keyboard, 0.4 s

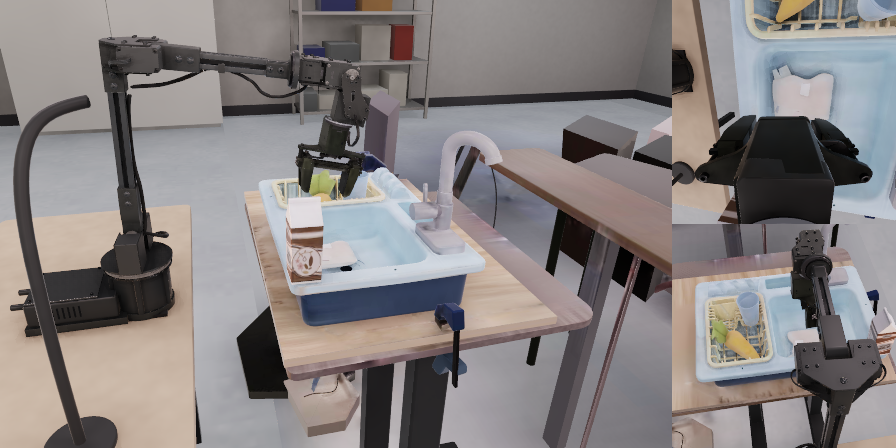R -14 261 705, -21 98 -5, 95 21 24, 49. Camera 384, 0 42 91, 100 -1 0

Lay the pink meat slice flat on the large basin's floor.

esc
